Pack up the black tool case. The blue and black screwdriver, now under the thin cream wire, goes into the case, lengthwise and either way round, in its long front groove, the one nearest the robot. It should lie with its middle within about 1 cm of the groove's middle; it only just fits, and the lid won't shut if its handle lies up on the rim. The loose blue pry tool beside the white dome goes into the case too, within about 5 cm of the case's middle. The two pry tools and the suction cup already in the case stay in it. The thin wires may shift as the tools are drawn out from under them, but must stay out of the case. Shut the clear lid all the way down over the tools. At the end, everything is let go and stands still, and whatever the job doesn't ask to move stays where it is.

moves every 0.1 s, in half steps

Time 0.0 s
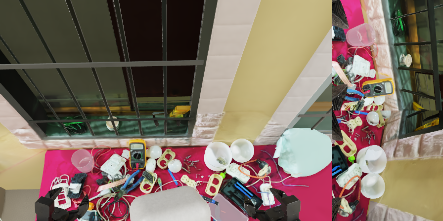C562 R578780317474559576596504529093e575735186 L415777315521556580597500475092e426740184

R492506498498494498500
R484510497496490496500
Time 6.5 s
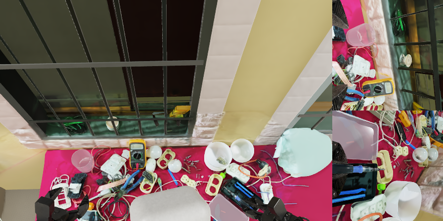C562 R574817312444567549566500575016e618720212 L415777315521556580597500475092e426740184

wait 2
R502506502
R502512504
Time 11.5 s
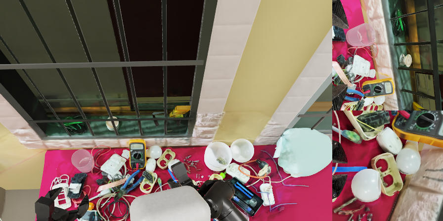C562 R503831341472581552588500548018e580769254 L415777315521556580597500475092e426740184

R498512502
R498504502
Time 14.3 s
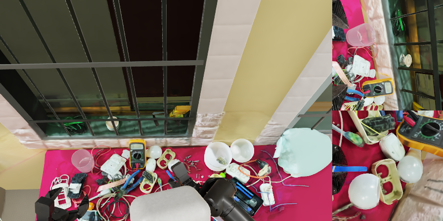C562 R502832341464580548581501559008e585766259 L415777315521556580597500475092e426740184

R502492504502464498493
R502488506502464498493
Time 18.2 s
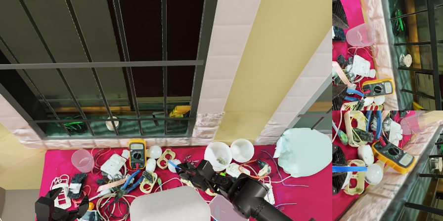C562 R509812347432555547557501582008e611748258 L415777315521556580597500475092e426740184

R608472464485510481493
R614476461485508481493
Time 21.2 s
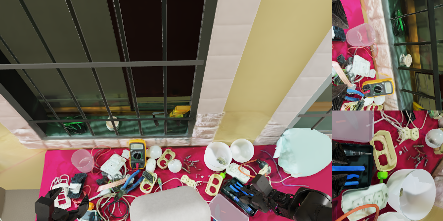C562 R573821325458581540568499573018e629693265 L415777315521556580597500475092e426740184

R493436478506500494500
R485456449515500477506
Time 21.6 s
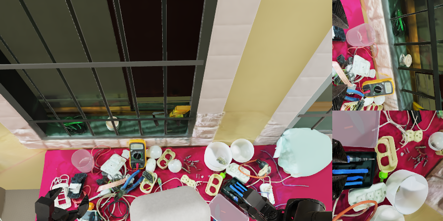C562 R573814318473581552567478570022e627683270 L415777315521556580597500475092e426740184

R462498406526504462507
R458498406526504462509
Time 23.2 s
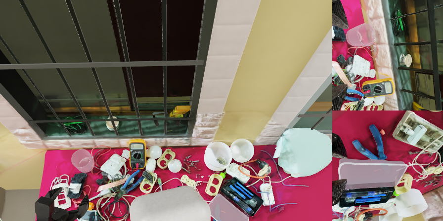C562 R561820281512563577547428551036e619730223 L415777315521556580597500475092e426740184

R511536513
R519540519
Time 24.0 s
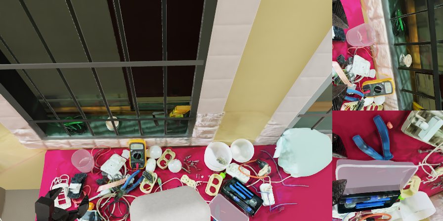C562 R566827286512562577547428551036e620730226 L415777315521556580597500475092e426740184

R498476498
R500472500
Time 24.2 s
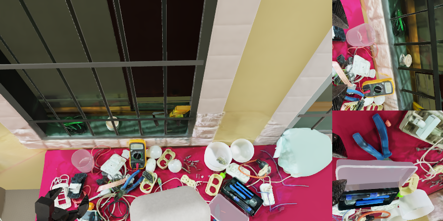C562 R566825286512562577547428551036e620730226 L415777315521556580597500475092e426740184

R502470500
R502466504
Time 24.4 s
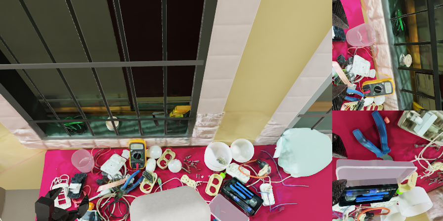C562 R566821286512563577547428551036e621727227 L415777315521556580597500475092e426740184

R504464506
R509462510494500504500
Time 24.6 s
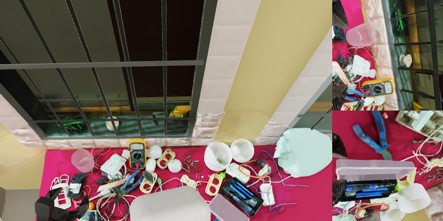C562 R566818286512563577547428551036e622726228 L415777315521556580597500475092e426740184

R511464513490500507500e528450536
R513464523487500513500e536430570
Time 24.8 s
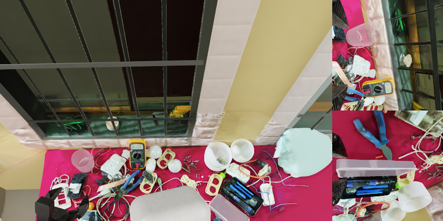C562 R568814287510567573550433555036e626719235 L415777315521556580597500475092e426740184

R515470521481500519500
R520468531479498519500
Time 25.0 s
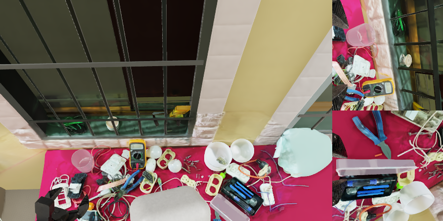C562 R569812289505574567556442559036e629708250 L415777315521556580597500475092e426740184

R520470533475496522500
R522474535475494522500
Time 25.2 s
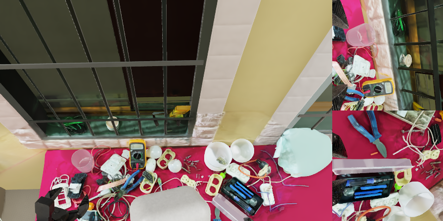C562 R569809292496580560561454564036e627693271 L415777315521556580597500475092e426740184

R534480532473496520500
R540482534473498518500
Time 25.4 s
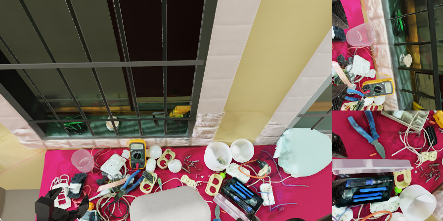C562 R571807294488585551564468570036e620679283 L415777315521556580597500475092e426740184

R542482540475498520500
R541486542475500520500
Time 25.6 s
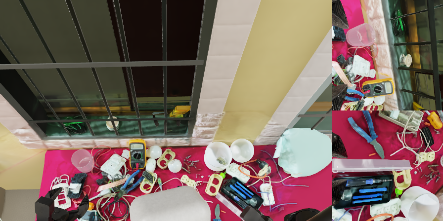C562 R573806297480589542566481573036e615669286 L415777315521556580597500475092e426740184

R543490542475500520500
R539494542475500522500
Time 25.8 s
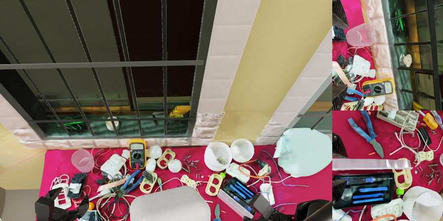C562 R576805301471590532567495574036e611663287 L415777315521556580597500475092e426740184

R541498542475500520500
R537502542475500522500
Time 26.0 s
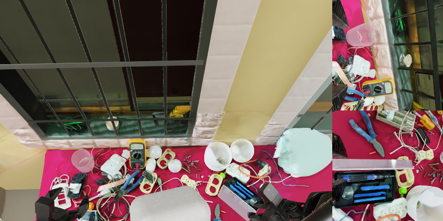C562 R579805303466591525567505574036e610662287 L415777315521556580597500475092e426740184

R533506544475500523500
R524512533475500523500
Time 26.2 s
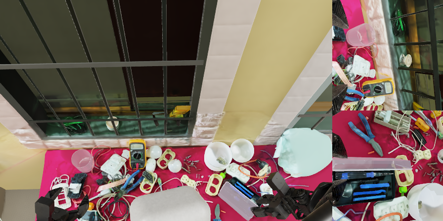C562 R582805307455588514565522573036e610664289 L415777315521556580597500475092e426740184

R515514519475500522500
R517520519477500519500
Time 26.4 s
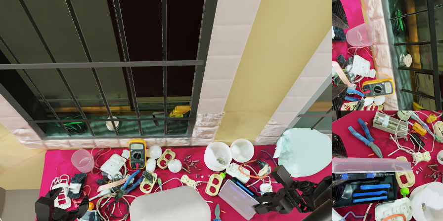C562 R583807309448585506563534570036e612668290 L415777315521556580597500475092e426740184

R524524529479500519500
R526526529483502517500
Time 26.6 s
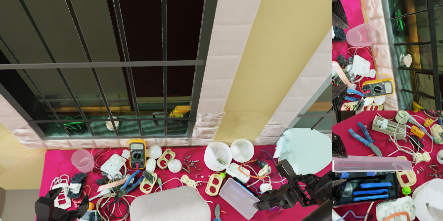C562 R585809311442582499560543567036e614673291 L415777315521556580597500475092e426740184

R522526525485502515500
R517526519485500513500
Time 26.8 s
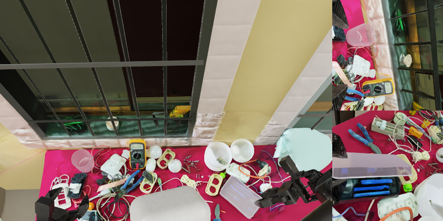C562 R586811312439579496558549565036e615678292 L415777315521556580597500475092e426740184

R515526521487500513500
R513522517488500509500
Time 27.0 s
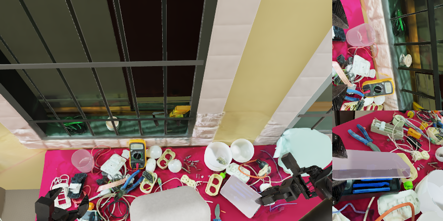C562 R588813315434575491555556562036e615685293 L415777315521556580597500475092e426740184

R515522513492500506500
R511516511494500504500
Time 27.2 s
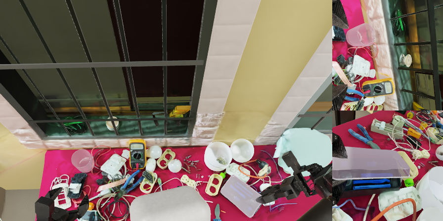C562 R589815316433573489554559561036e615688295 L415777315521556580597500475092e426740184

R513514509496502502500
R509506512
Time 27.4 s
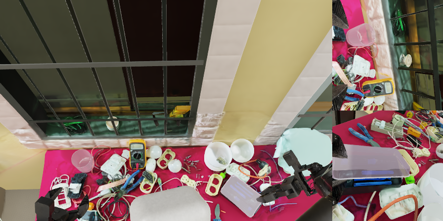C562 R590816317432573488554560560036e615691295 L415777315521556580597500475092e426740184

R511502511
R506500508
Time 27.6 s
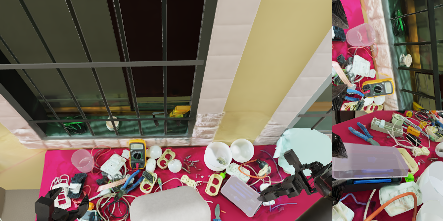C562 R591816318432573488554560560036e615691295 L415777315521556580597500475092e426740184

R509492510
R509482512
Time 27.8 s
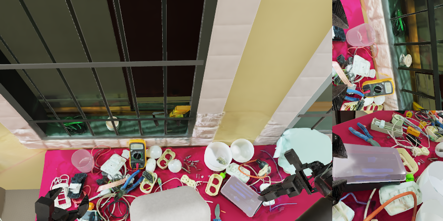C562 R592815318432572488553560559036e615691295 L415777315521556580597500475092e426740184

R509486512
R504496506
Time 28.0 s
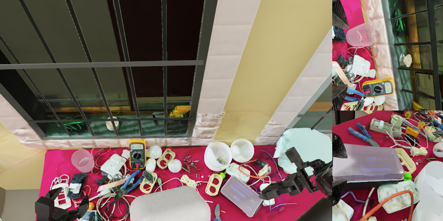C562 R592814319432572488553560560036e615690295 L415777315521556580597500475092e426740184

hold
hold
R504490506
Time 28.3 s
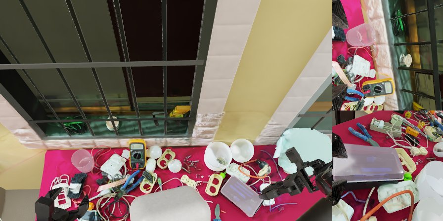C562 R592814319432572488554560560036e615690295 L415777315521556580597500475092e426740184

R509482510
R519460513504500498508
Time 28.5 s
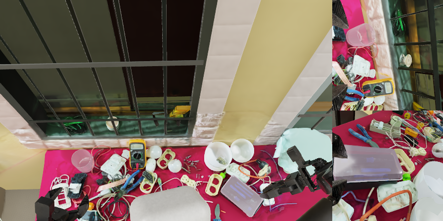C562 R594812320432573488554560560037e615688294 L415777315521556580597500475092e426740184

R527442514508502496508
R536424506518504493532
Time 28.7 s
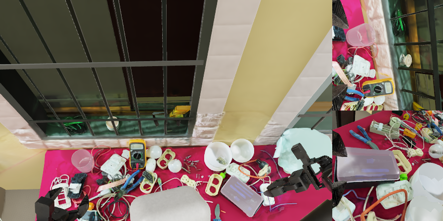C562 R597805321434574491555556562045e616682291 L415777315521556580597500475092e426740184

R544416493527506488529
R539424490527506488538
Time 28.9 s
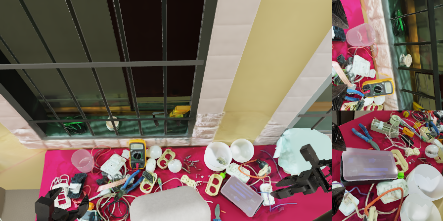C562 R601798320437578500558548566067e618673284 L415777315521556580597500475092e426740184

R533434490523506489525
R524456493515504491521
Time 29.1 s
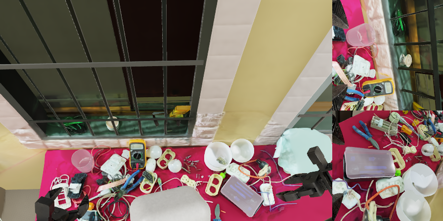C562 R603793320439579506561541568081e618668280 L415777315521556580597500475092e426740184

R516472493508502496512
R506488498504500498506
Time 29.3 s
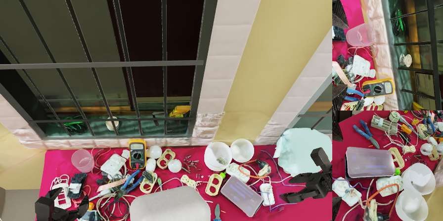C562 R605790319441580509562538569092e617665278 L415777315521556580597500475092e426740184

R502496500
hold
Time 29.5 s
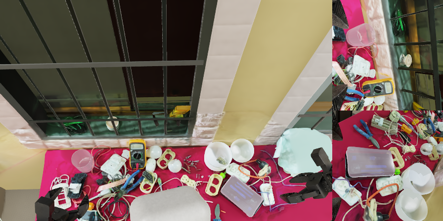C562 R605789319441580509562538569093e617664278 L415777315521556580597500475092e426740184

hold
hold
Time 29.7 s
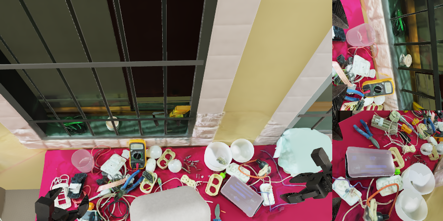C562 R605789319441580509562538569093e617664278 L415777315521556580597500475092e426740184

hold
hold
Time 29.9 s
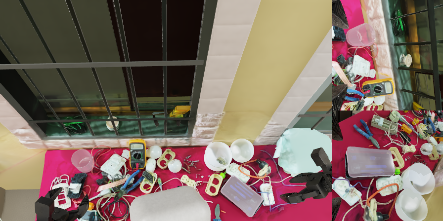C562 R605789319441580509562538569093e617664278 L415777315521556580597500475092e426740184

hold
hold
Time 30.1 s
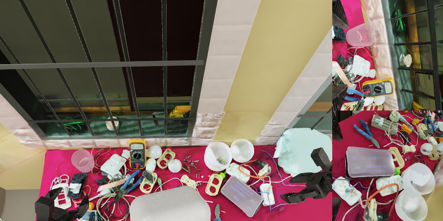C562 R605789319441580509562538569093e617664278 L415777315521556580597500475092e426740184

hold
hold
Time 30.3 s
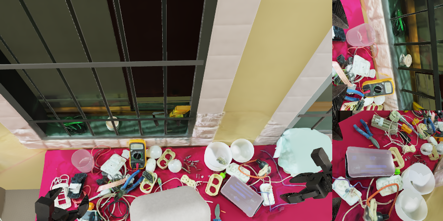C562 R605789319441580509562537569093e617664278 L415777315521556580597500475092e426740184

hold
hold
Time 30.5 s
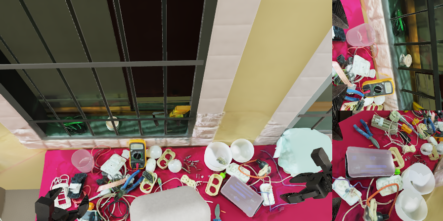C562 R605789319441580509562537569093e617664278 L415777315521556580597500475092e426740184

hold
hold
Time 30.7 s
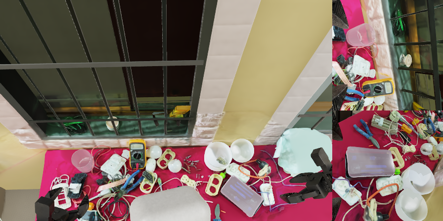C562 R605789319441580509562537569093e617664278 L415777315521556580597500475092e426740184

done
